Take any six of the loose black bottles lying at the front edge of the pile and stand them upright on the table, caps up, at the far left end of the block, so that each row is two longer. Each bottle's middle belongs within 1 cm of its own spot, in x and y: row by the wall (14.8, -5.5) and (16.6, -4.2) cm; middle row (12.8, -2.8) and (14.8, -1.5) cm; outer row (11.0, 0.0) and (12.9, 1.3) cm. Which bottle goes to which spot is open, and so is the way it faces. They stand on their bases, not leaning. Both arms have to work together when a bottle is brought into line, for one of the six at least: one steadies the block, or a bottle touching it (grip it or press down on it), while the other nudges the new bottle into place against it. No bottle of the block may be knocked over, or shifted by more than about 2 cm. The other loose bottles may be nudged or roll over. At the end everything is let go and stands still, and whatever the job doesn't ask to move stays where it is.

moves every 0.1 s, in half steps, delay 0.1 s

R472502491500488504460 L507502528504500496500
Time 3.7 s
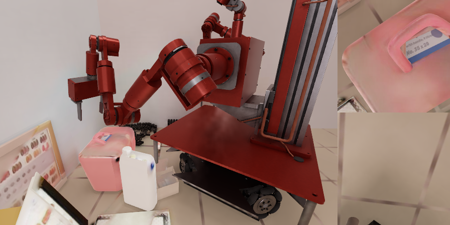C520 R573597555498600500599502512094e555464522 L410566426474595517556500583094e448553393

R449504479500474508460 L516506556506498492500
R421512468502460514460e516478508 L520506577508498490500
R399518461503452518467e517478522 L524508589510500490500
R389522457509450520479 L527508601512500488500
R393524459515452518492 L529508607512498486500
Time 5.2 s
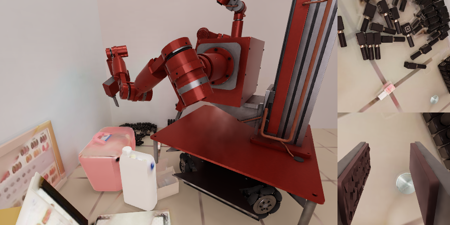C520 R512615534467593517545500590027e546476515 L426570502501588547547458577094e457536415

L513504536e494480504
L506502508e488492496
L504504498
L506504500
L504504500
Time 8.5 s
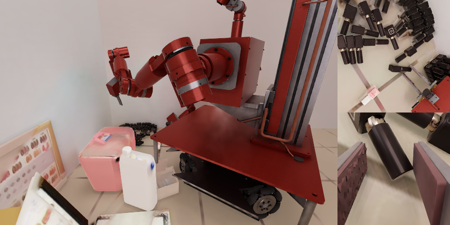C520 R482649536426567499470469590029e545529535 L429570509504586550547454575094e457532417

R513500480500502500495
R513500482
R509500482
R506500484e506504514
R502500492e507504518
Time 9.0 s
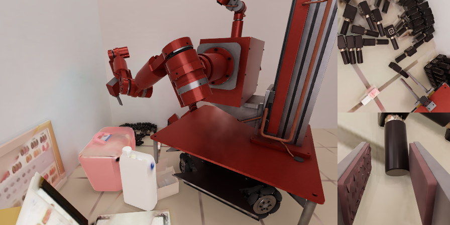C520 R485649532426567500471468590026e545529536 L429570509504586550547454575094e457532417

hold
hold
hold
R496504504498504500495
R494506510498506502495
R496504506500504502478
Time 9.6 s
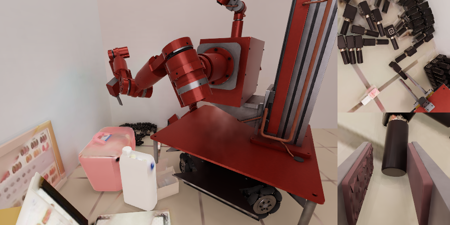C520 R485649532426567500472469591022e546530538 L429570509504586550547454575094e457532417

R500502502500502500479
R500500500500500500485
R500500500500500500486
R500500500500500500486
R500490500
R500482500
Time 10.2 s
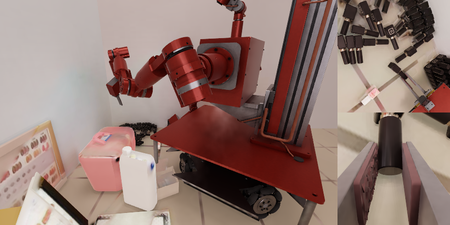C520 R485649533426567501474469591015e546529539 L429570509504586550547454576094e457532417

R498468502e501470522
R498454500e501458526
R500470500
R498492502
hold
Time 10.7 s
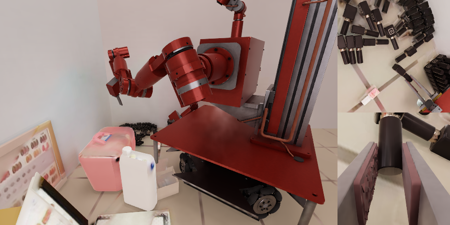C520 R485642533426567501474469592015e546521541 L429570509504586550547454576094e457532417

hold
R510474506504498496490
R518450511506496494490
R517432538531480475490
R514424566557466456490
R496432578562452448490
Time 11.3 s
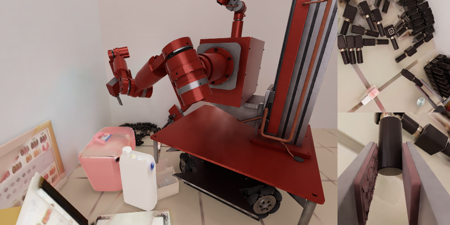C520 R489630540439579508454457578015e545506540 L429570509504586550547454576094e457532417

R484450574558444440490e512424498
R488468580554438441490
R490478582548432443490
R494492568561440452490
R498502560577450464490
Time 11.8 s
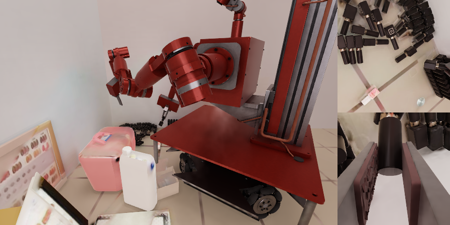C520 R487622562476591534405470512015e545499537 L429570509504586550547454576094e457532417

R500508554575462458490e467592401
R505514550569476450490e484642438
R513540528537490471490
R512556510508498492490
R510548508
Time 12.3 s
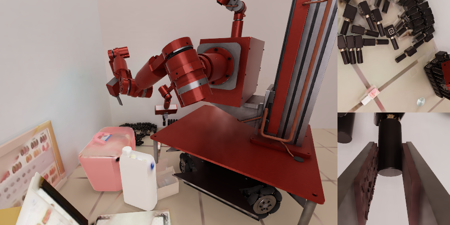C520 R488628571489573568401500484015e540519521 L429570509504586550547454576094e457532417

R508540506
R502520504
R502504502
hold
hold
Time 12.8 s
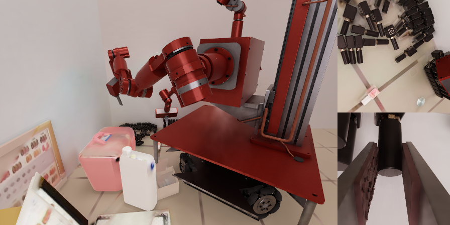C520 R489634572489573568401500484015e541527522 L429570509504586550547454576094e457532417

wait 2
R502502504
R504502510504500500490
R508504514506500502490
R508506512
R504506506
R502508502
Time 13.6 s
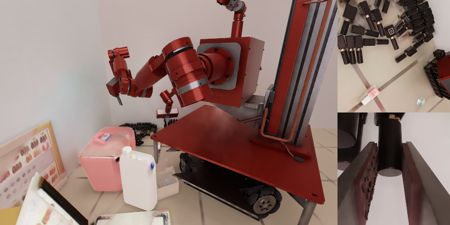C520 R490635575489571570401500484015e541528522 L429570509504586550547454576094e457532417

R500506500
R500504500
R500502500502500500514
R500502500502500500508
Re502502508
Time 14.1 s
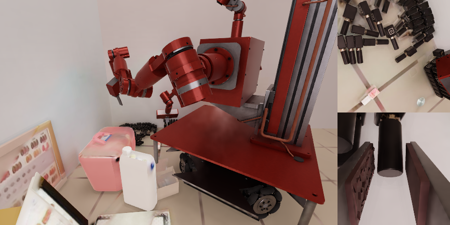C520 R490636575489570570401500484026e542530522 L429570509504586550547454576094e457532417

Re500498510
hold
hold
hold
hold
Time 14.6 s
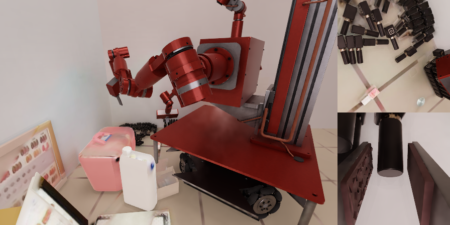C520 R490636576488570571401500484024e542530522 L429570509504586550547454576094e457532417

hold
hold
hold
R502480496
R504458492
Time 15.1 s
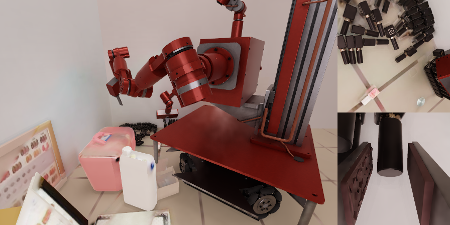C520 R491635575489570571401500484024e541526523 L429570509504586550547454576094e457532417

R487456474487508522506
R467460455475518543506
R457474451458532559500
R453490451444544570500
R451494451438552566500e511450548
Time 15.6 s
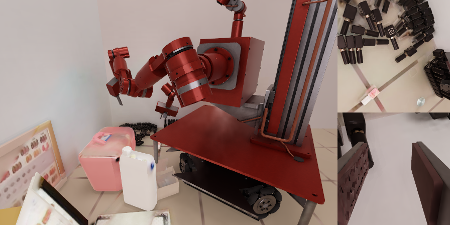C520 R482627564471580552411457516029e540509524 L429570509504586550547454576094e457532417

R451496449434558558500e512470554
R449502447436562556500
R445502446438566556500
R443508446436564554500
R441514446434560554500
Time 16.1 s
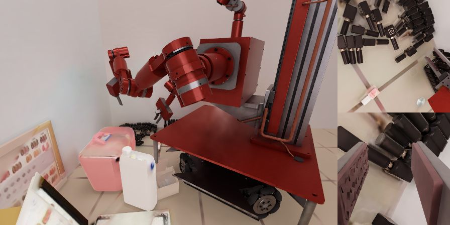C520 R470627552450582528465452580029e541505527 L429570509504586550547454576094e457532417

R440530442427556550500
R430540444410566555500
R467554471449534529500
R496564494486510506500
R502540498
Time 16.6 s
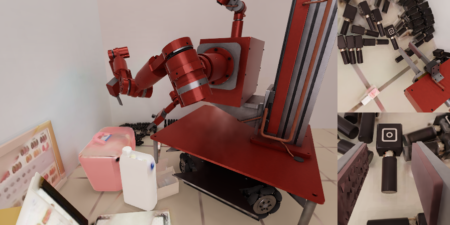C520 R457637540430571510514500599029e541521525 L429570509504586550547454576094e457532417

R502512496e504512512
hold
hold
hold
hold
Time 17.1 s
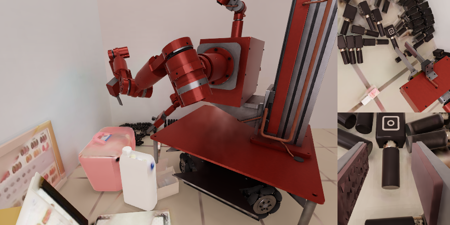C520 R458641540430571510514500599029e542526527 L429570509504586550547454576094e457532417

R500514500
R498528500
R502540500
R502544500
R502534500
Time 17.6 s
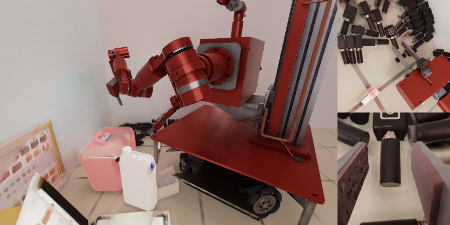C520 R457648540430571510514500599029e544532528 L429570509504586550547454576094e457532417

R502520500
R502508500500500500471
R502502500500500502471
R500500500502500500485
R500500500500500500486e502500510
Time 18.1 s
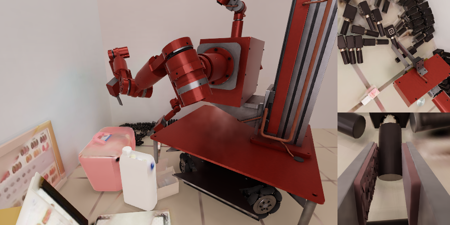C520 R457650540430570510514500599015e545536529 L429570509504586550547454576094e457532417

R500500500500500500486e504502514
R500492502
R500482500
R500466500
R498454498
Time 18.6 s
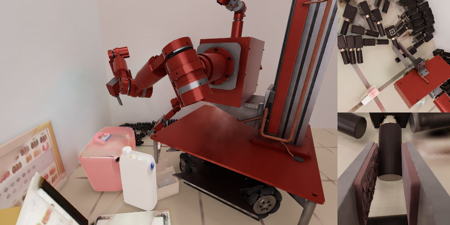C520 R458647540430571510515500599015e545533529 L429570509504586550547454576094e457532417

R496470498
R496490498
R500500496
R500500496
R498498496
R498498496
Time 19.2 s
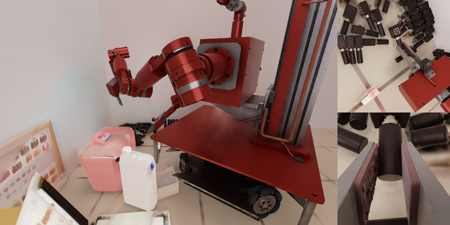C520 R458643541430571511515500599015e543528529 L429570509504586550547454576094e457532417

hold
hold
hold
R512476504504494496490
R524452509508490492490
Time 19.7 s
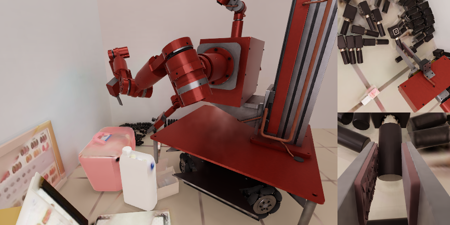C520 R459642540431571510514499599015e543526529 L429570509504586550547454576094e457532417

R533440525488522500490
R539434539468556507490
R537454537456574513490
R523468531449584519490e504468516
R519480523449586521490e503482520
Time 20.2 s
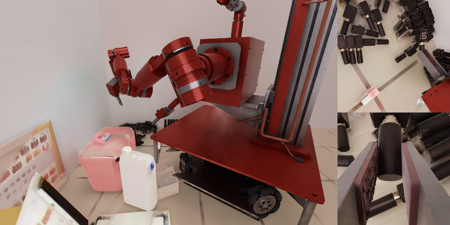C520 R468629548434572522557529577015e541509529 L429570509504586550547454576094e457532417

R519484525447588523490
R519486523449586527490
R517488521451586529490
R517492519453586531490
R517494521455586533490
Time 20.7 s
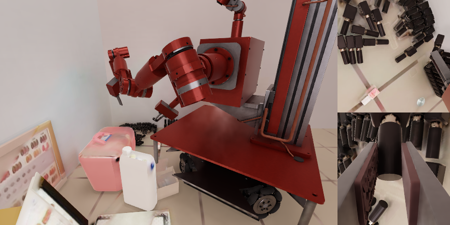C520 R473625554442570541575566492015e542509534 L429570509504586550547454576094e457532417

R517496522457586535490e509526534
R517498522459586537490e511532538
R517502521461586541490
R513500520463586541490
R511500520467584543490
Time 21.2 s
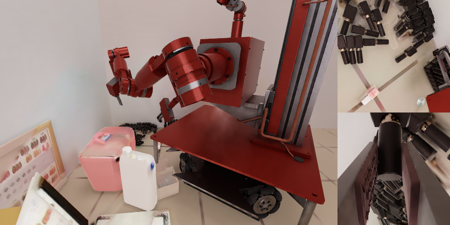C520 R477624559454570555519568429015e544515539 L429570509504586550547454576094e457532417

R509500520469586545490
R507500520473586547490e504546500
R507502520475586549490e504550496
R507502520477586551490
R507502520481586551490
